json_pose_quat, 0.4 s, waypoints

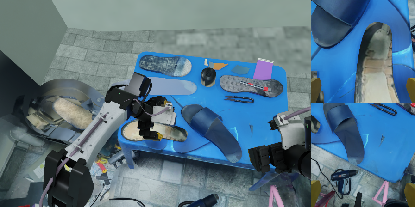R 302 -266 426, 48 13 -87, 27 -96 0, 93. L 431 30 255, -1 -56 -83, -98 17 -11, 93. Camera 151 -8 1030, 41 8 -91, 3 -100 -7
{"right": {"position": [0.302, -0.266, 0.426], "rotation": [0.033, -0.957, -0.132, -0.256], "gripper": 0.093}, "left": {"position": [0.431, 0.030, 0.255], "rotation": [0.186, 0.603, -0.743, 0.223], "gripper": 0.093}}

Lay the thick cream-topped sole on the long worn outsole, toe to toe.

{"right": {"position": [0.300, -0.267, 0.422], "rotation": [0.031, -0.959, -0.129, -0.250], "gripper": 0.094}, "left": {"position": [0.428, 0.026, 0.255], "rotation": [0.197, 0.596, -0.746, 0.225], "gripper": 0.094}}
